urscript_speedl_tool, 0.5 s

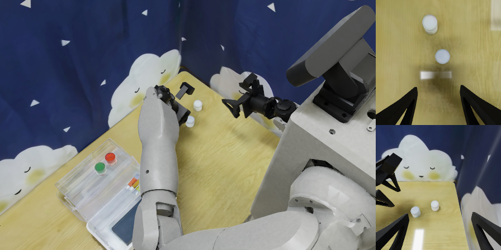R 170 1015 786, -68 34 64, 68 -2 73, 89. L -18 1114 760, 28 91 31, 74 0 -68, 61. Camera 1222, 1 84 54, 100 -1 0

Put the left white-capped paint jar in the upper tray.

speedl(in_tool([0.000, 0.000, 0.000, 0.00, 0.00, 0.00]), a=5) # right
rq_move(2) # right
speedl(in_tool([0.041, 0.002, 0.083, 0.00, -0.01, 0.02]), a=5) # left
rq_move(79) # left
